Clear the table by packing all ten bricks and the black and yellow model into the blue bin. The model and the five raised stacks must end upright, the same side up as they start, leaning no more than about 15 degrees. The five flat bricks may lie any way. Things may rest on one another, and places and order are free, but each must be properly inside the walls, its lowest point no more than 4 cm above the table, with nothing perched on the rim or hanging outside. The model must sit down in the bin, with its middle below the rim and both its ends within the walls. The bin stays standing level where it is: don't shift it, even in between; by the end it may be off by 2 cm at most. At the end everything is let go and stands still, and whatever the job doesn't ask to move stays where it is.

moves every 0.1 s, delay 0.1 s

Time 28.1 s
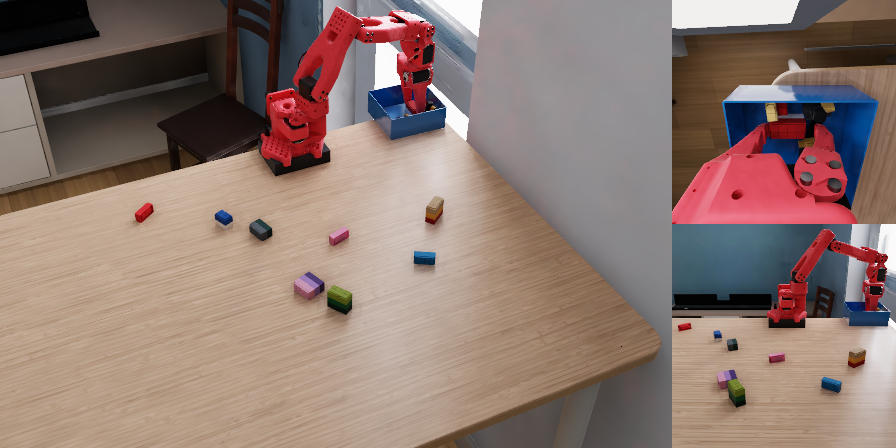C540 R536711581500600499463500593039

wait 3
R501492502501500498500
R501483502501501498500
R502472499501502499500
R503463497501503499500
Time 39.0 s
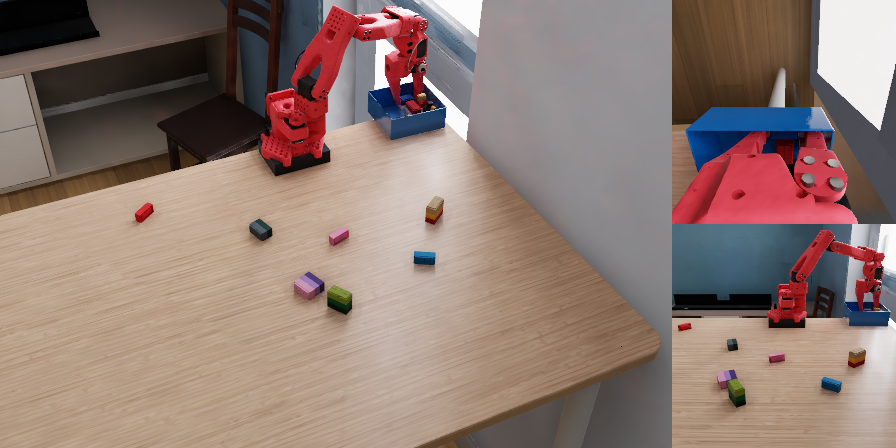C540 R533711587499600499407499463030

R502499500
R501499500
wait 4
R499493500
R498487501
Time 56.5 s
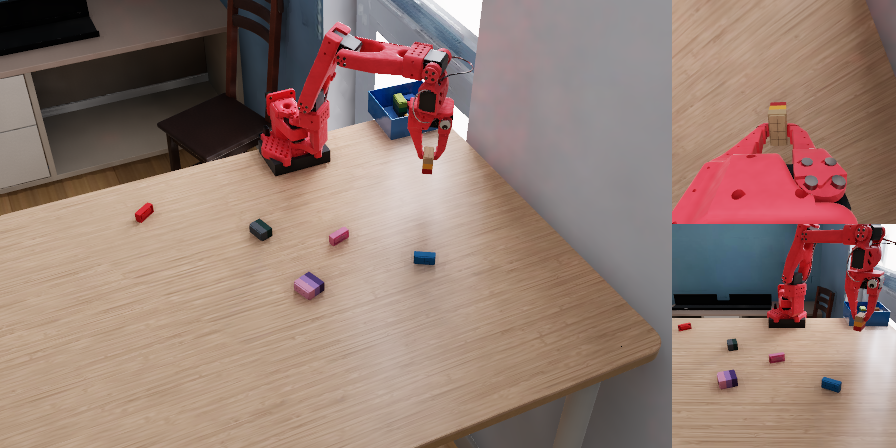C540 R538695524498600501400498507016

R484498558500445498490
R484499554500445499490
R485499550500445498490
R486499548500444498490
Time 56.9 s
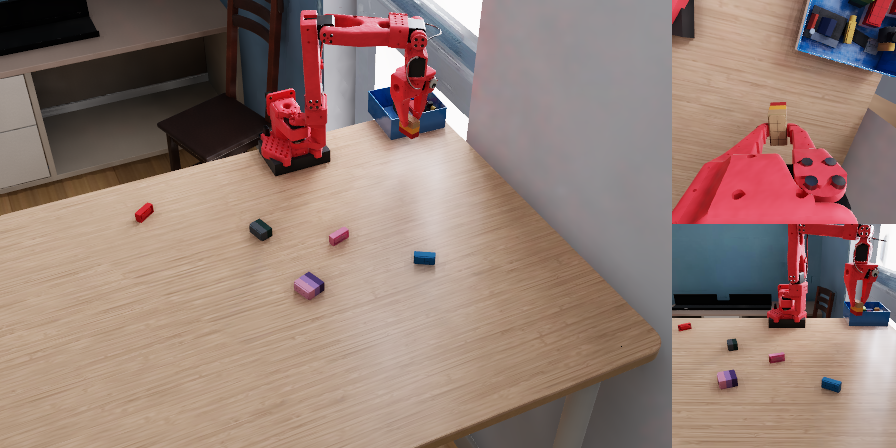C540 R532695548498600500426499433016

R488500548500445499490
R490502548500445499490
R490503544500451500490
R489503540500457501490
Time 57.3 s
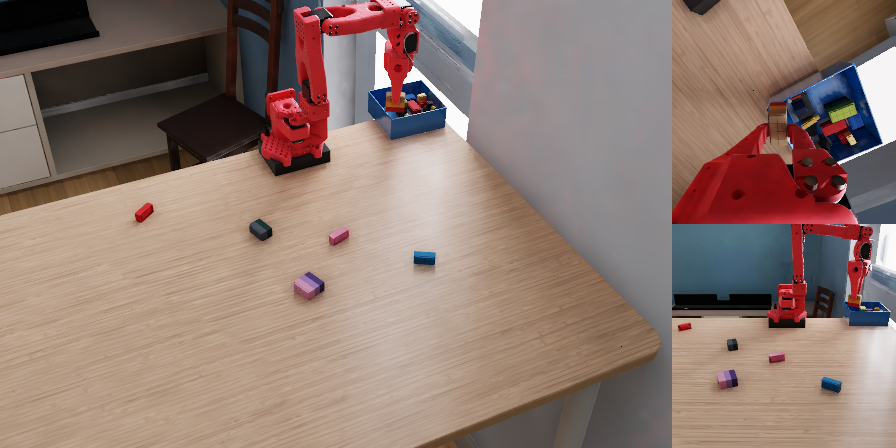C540 R526696567498600499496499400016

R492502529500469500490
R494502519500481500490
R498501510500491500490
R499500504500496500490
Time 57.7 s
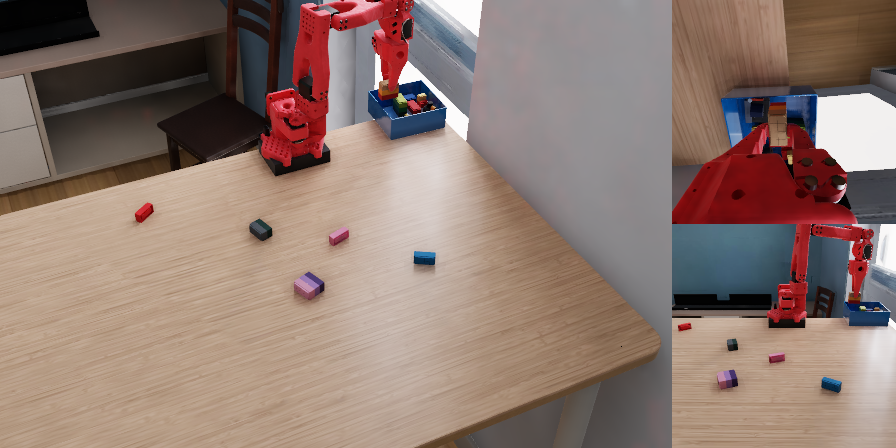C540 R524697578499600499533499406016

hold
hold
hold
hold
R499506501500501500490
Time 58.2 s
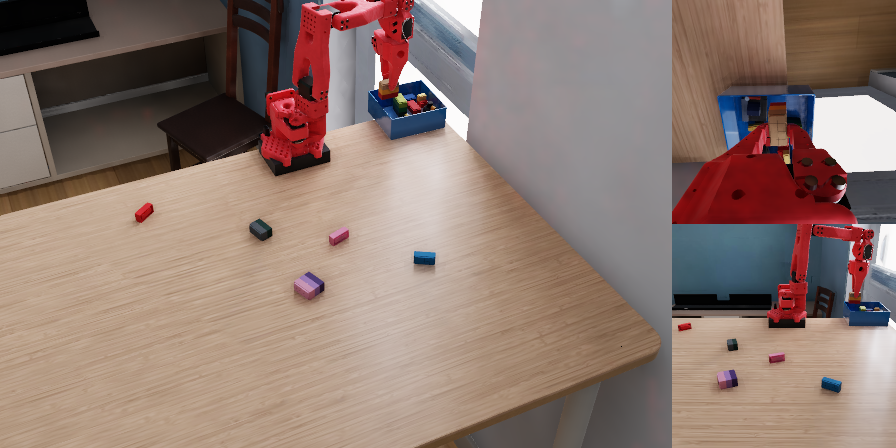C540 R524697578499600499535499406016

R498512501500502500490
R499519500
R499522499
R498521499499501501506
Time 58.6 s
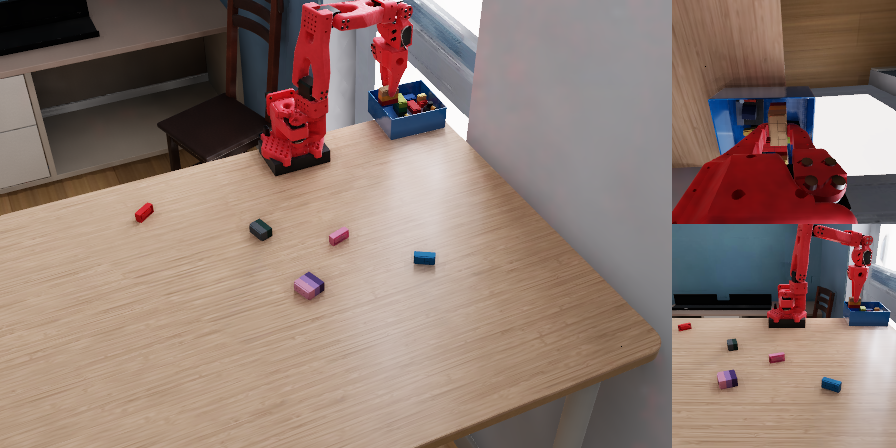C540 R524702579500600500535500406016

R498519499
R498514498500501501508
R497509498
R498505499500501500514
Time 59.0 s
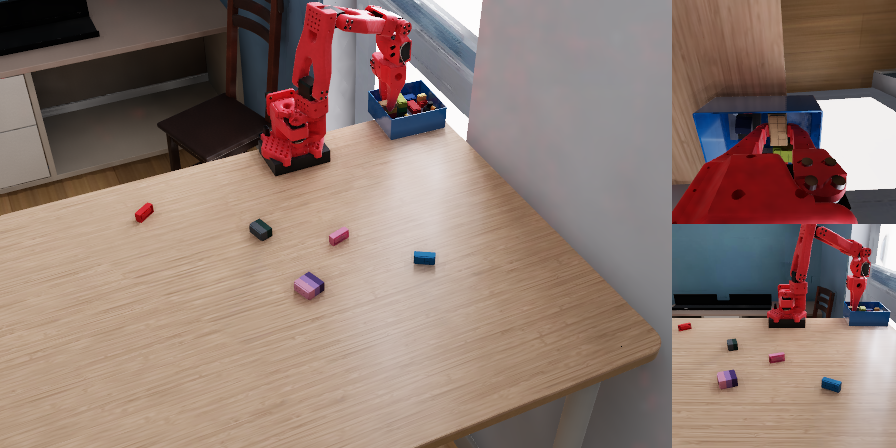C540 R524708579499600499535500406016

R499502499500501500506
hold
hold
hold
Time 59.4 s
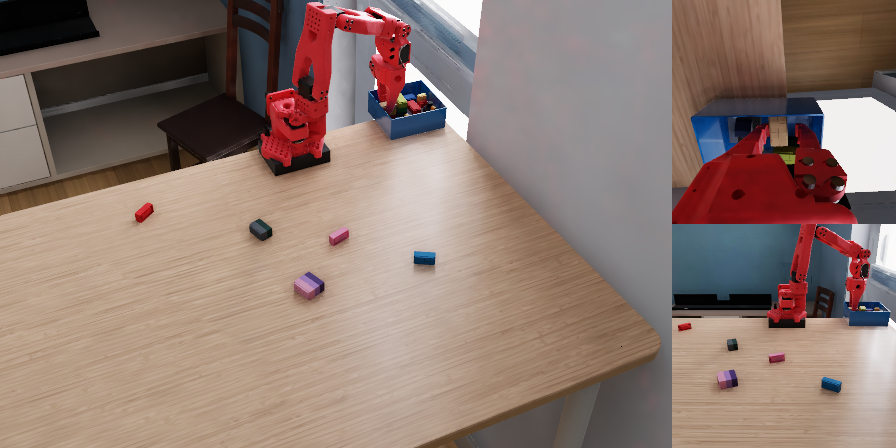C540 R523709578499600499535500406023

hold
hold
hold
hold
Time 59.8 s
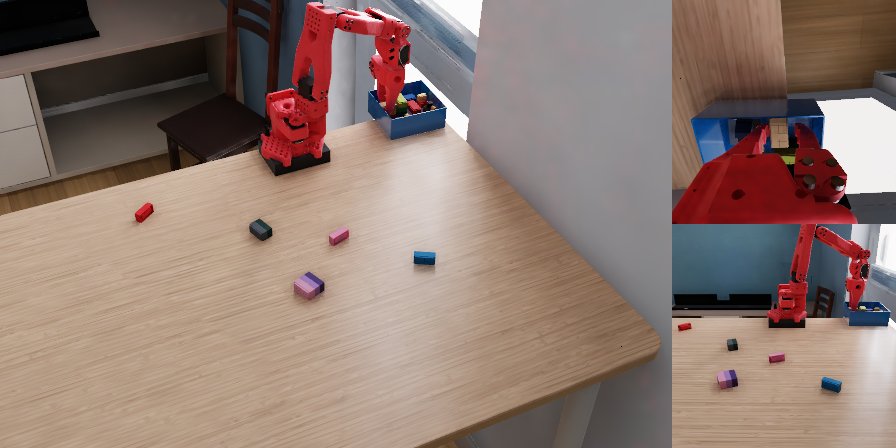C540 R523709578499600499534499406023

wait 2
R502493499
R504485499501500498500
R503476498501501499500
R503470498501503499500
R505480486500512500500
R507492475499519501500
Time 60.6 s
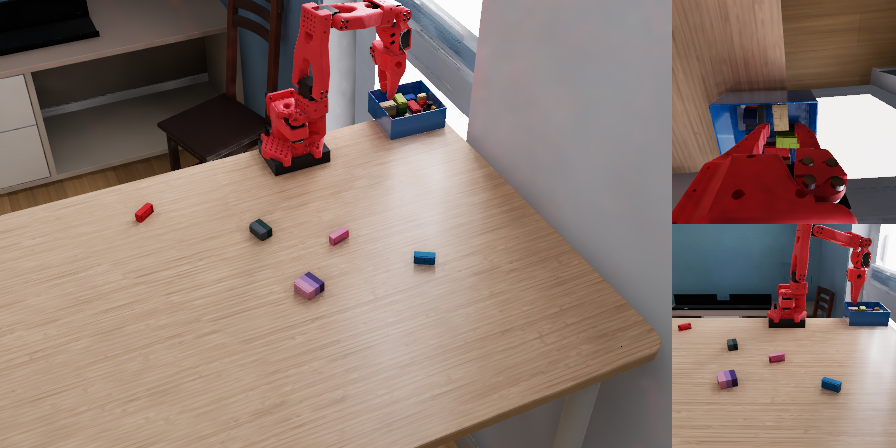C540 R524701578500600500531500405023

R511498459500533501500
R513499448500544500500
R510499442500550499500
R505499441500551499500
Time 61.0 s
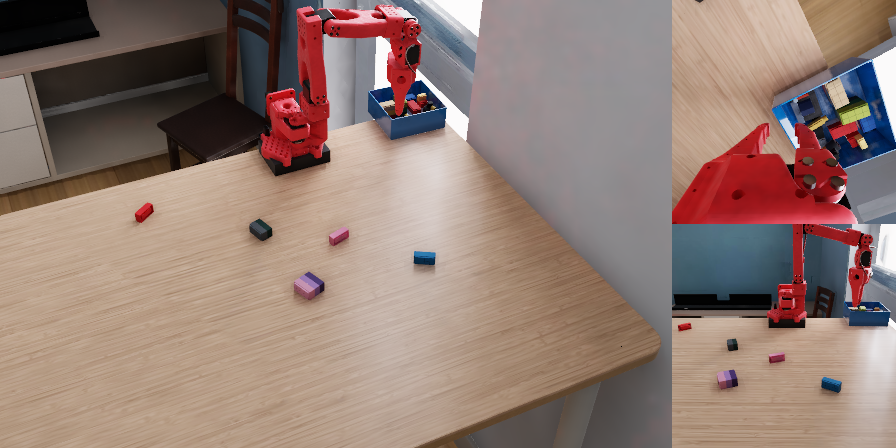C540 R529700560499600500480500402023

R500499441500552499500
R496499442500553499500
R491499443500552499500
R487500443500552500500
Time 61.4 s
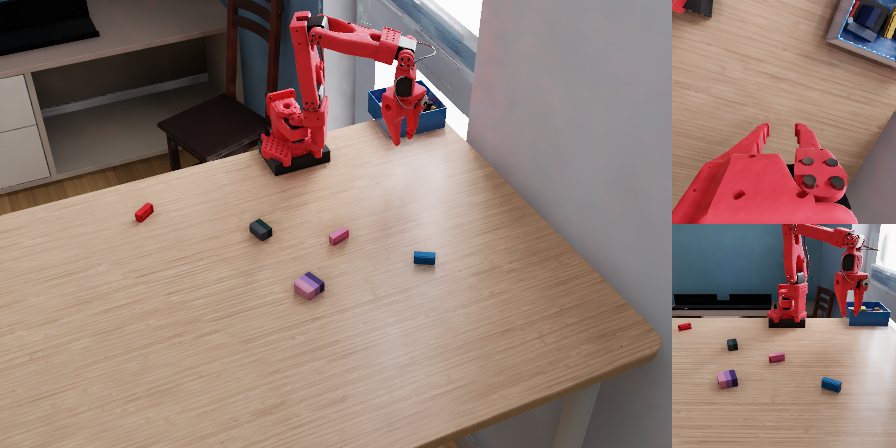C540 R528700536500600501418500443023

R481502444500553500500
R476504445500552500500
R470506446500551500500
R465508448500551500500
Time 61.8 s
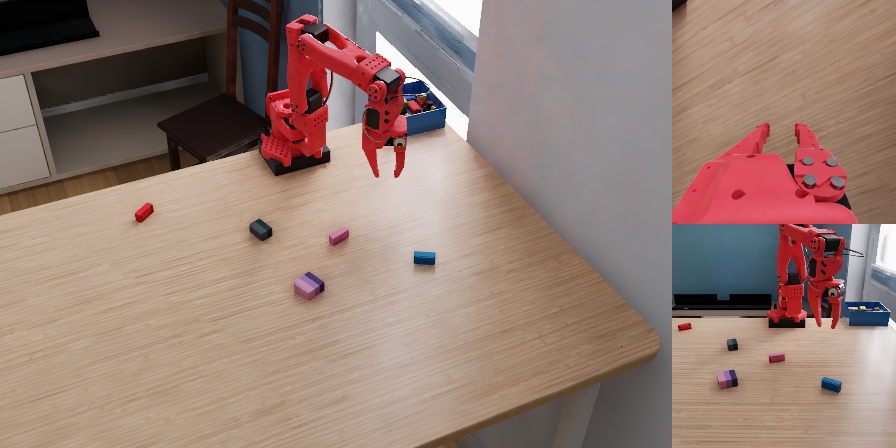C540 R519701513500600501401500515023

R464510456500545500500
R465510463500538500500
R474508475500526500500
R483507484500516500500
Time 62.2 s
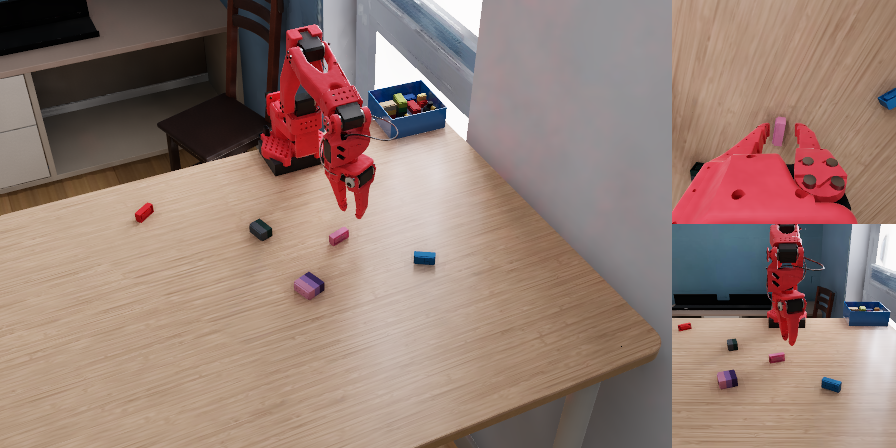C540 R506705497500600501426500568023

R492504493500507500500
R496503498
R498501499
hold
